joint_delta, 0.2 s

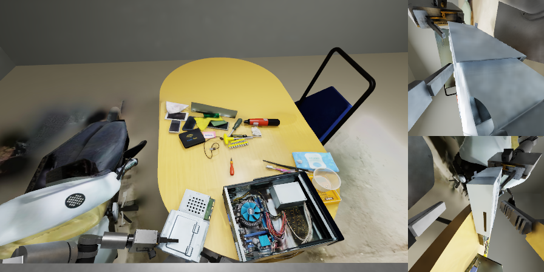R joints 99 -93 -7 30 -125 -39 -110, 194 -6 24, 48 79 -39, 21 33 92, 78. L joints -89 -77 153 -43 37 -41 64, 248 130 26, 4 -91 -41, -4 41 -91, 61. Torso joints 20. Base. Camera 84 1 866, 64 1 -77, 0 -100 -1

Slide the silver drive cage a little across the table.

L502500500499501504500517
